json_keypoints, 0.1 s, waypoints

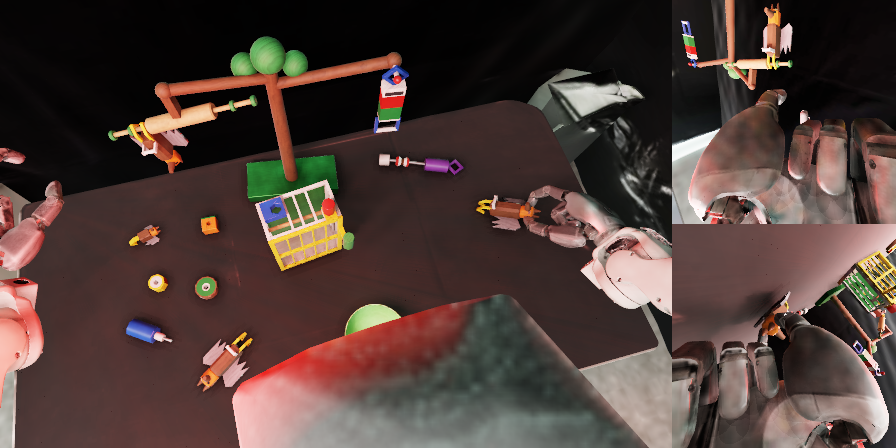R 395 -421 49, 43 53 -73, -75 66 4, 21, tips -42 -82 196, -39 -110 196, -23 -78 100, -3 -80 92, 15 -86 82. L 544 345 322, 74 -55 -38, 66 54 51, 41, tips -46 77 196, -45 126 197, -19 78 98, 0 79 93, 19 85 82. Camera 190 34 806, 35 -10 -93, -27 -96 0
{"right": {"points": [343.8, -484.5, 136.6, 410.3, -434.4, 47.8, 379.6, -407.4, 49.5], "thumb": [-42.0, -82.5, 195.5], "index": [-39.2, -110.4, 196.2], "middle": [-22.8, -78.1, 100.2], "ring": [-2.8, -80.0, 92.2], "little": [15.1, -86.1, 81.6]}, "left": {"points": [454.2, 411.5, 367.3, 563.8, 362.1, 337.5, 523.2, 328.9, 306.0], "thumb": [-45.9, 76.7, 196.0], "index": [-44.8, 126.4, 197.4], "middle": [-19.0, 78.3, 98.3], "ring": [0.5, 79.3, 92.5], "little": [19.0, 85.3, 81.7]}}

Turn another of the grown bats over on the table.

{"right": {"points": [352.0, -482.6, 134.4, 399.3, -434.2, 34.8, 383.9, -421.4, 35.7], "thumb": [-42.0, -82.4, 195.5]}, "left": {"points": [454.7, 412.1, 367.1, 564.9, 362.8, 338.0, 522.5, 328.3, 305.4], "thumb": [-45.8, 77.0, 195.9], "index": [-44.6, 125.9, 197.3]}}
